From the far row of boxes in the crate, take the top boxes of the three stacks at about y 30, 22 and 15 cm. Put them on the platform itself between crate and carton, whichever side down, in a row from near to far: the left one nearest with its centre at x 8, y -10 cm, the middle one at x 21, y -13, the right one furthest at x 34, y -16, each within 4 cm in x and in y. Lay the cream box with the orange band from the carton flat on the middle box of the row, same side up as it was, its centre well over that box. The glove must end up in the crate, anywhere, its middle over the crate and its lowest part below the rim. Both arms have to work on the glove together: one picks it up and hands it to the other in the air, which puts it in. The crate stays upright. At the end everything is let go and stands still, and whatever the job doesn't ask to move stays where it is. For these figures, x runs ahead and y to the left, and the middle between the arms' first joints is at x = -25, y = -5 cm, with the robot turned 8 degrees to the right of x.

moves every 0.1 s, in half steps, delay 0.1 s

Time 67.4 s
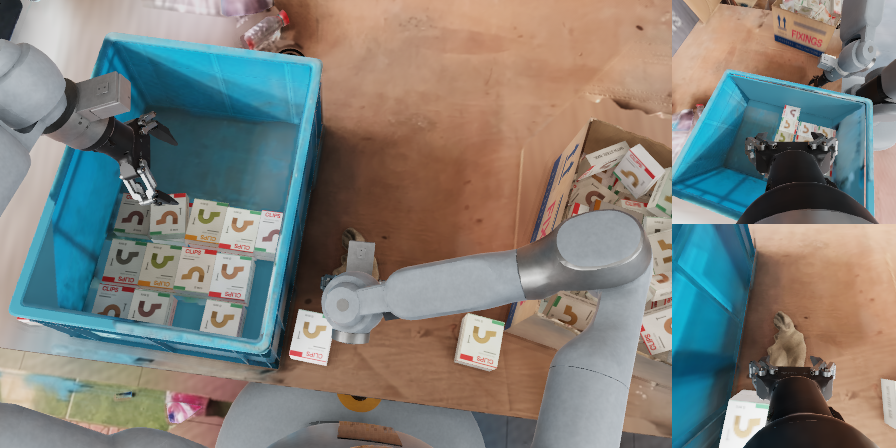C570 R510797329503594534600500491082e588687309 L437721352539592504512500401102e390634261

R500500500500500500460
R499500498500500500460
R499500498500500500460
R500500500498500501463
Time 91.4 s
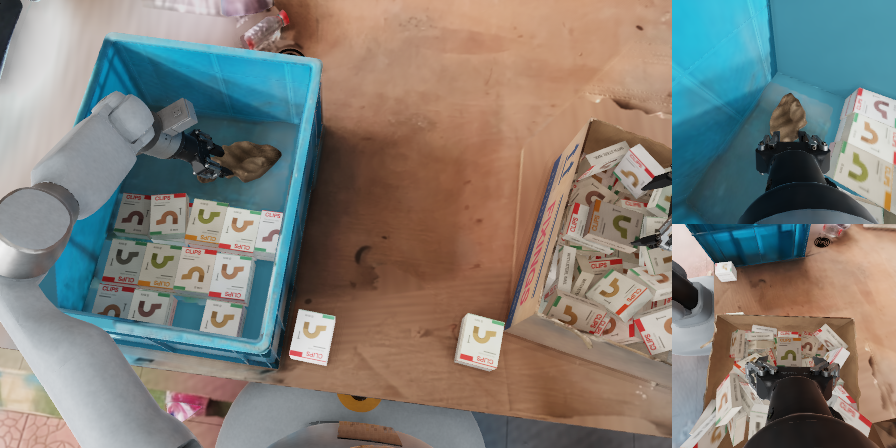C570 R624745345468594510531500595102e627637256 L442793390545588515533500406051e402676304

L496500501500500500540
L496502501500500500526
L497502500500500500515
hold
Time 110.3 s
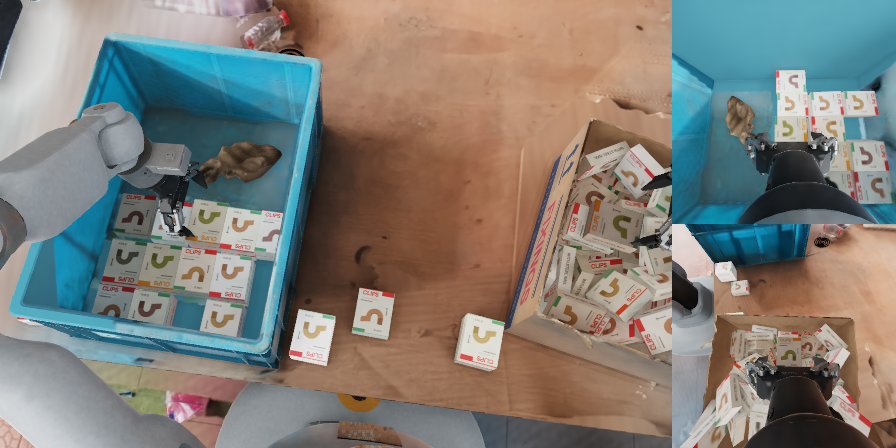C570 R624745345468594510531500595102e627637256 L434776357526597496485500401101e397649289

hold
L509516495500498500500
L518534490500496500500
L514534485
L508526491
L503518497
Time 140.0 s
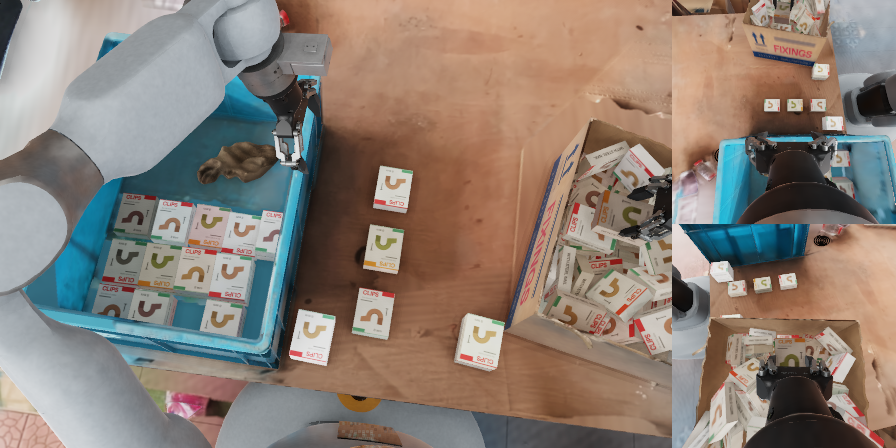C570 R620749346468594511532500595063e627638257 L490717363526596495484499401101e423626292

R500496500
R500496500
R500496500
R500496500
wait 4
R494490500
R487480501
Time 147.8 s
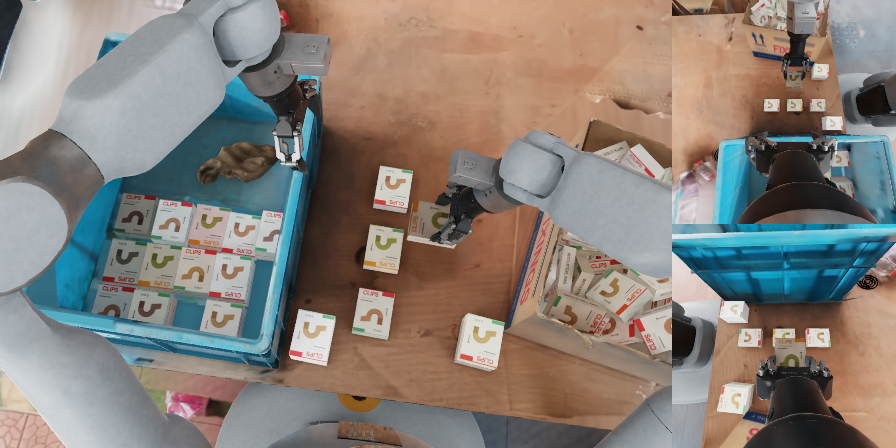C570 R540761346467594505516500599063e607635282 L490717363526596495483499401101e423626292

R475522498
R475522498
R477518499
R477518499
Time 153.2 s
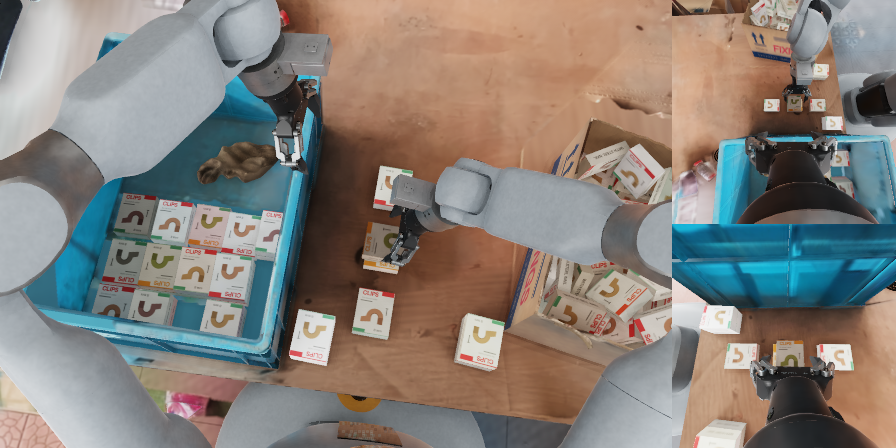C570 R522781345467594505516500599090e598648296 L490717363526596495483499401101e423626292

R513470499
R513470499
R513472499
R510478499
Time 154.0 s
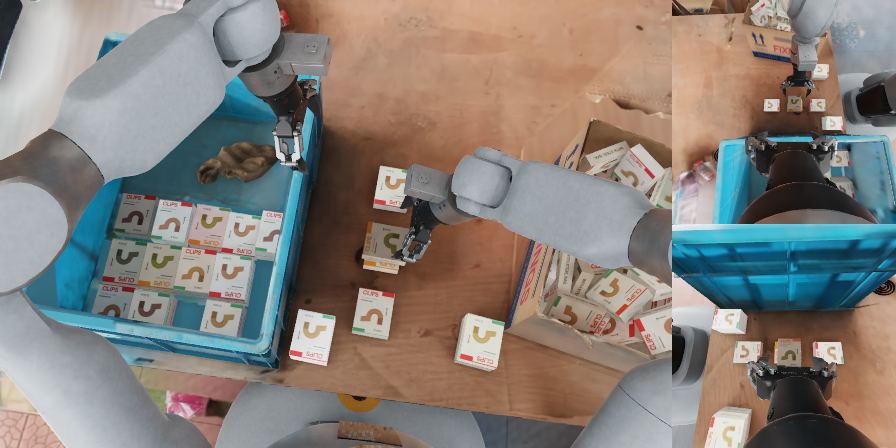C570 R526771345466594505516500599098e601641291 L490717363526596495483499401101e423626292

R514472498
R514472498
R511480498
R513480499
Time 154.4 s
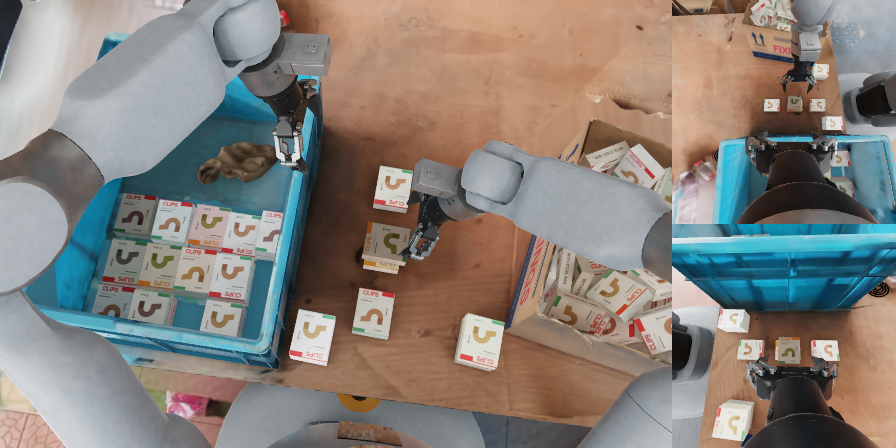C570 R528766345466594505515500599099e602637287 L490717363526596495483499401101e423626292

R514476498
R516472500
R516472497
R514476498e498478483
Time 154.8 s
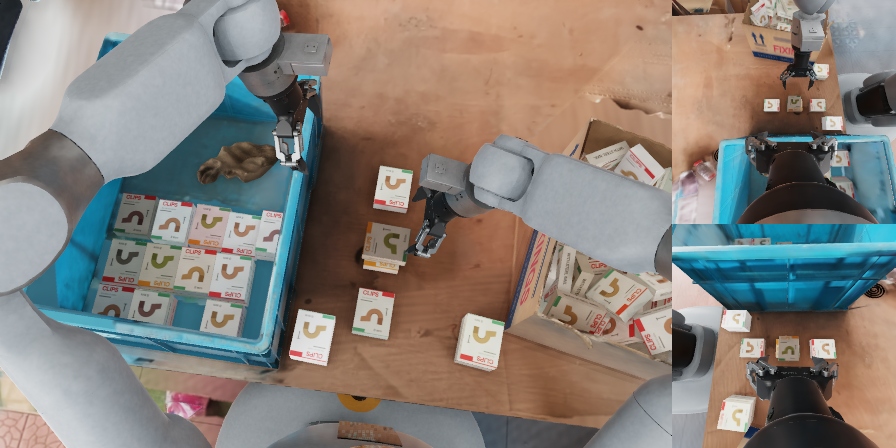C570 R530761344466594505515500599099e603635284 L490717363526596495483499401101e423626292

R510486499e494482490
R506496500
hold
hold
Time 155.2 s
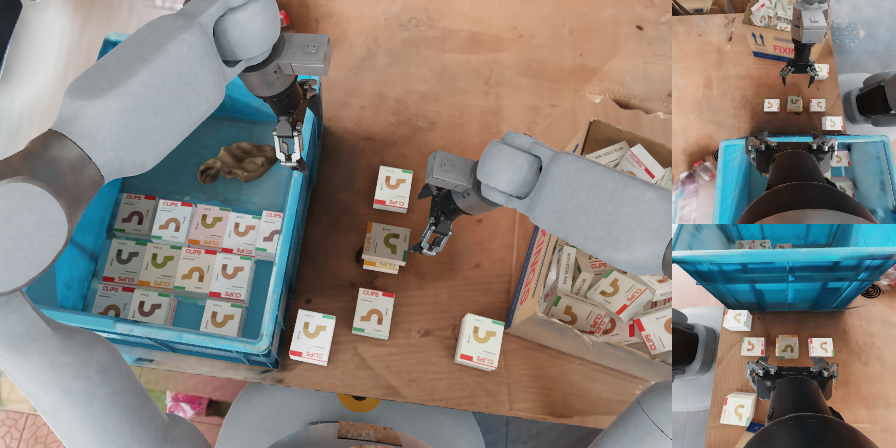C570 R532758344466594505516500599099e603632283 L490717363526596495483499401101e423626292

hold
hold
hold
hold
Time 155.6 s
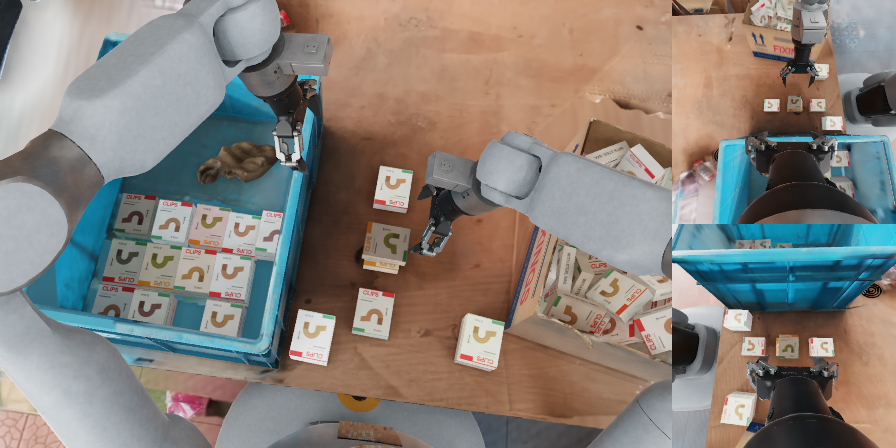C570 R532759344467594505515500599099e603632283 L490717363526596495483499401101e423626292

hold
hold
hold
hold
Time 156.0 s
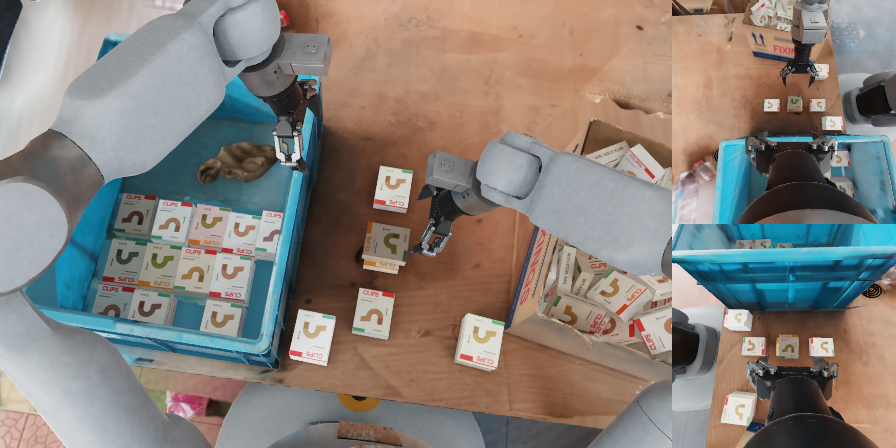C570 R532759344467594505515500599099e603632283 L490717363526596495483499401101e423626292

hold
hold
hold
hold
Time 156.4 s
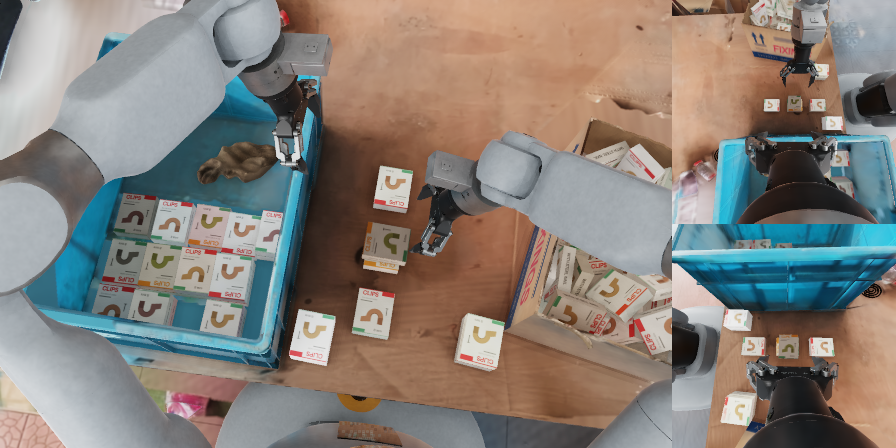C570 R532759344467594505515500599099e603632283 L490717363526596495483499401101e423626292

done
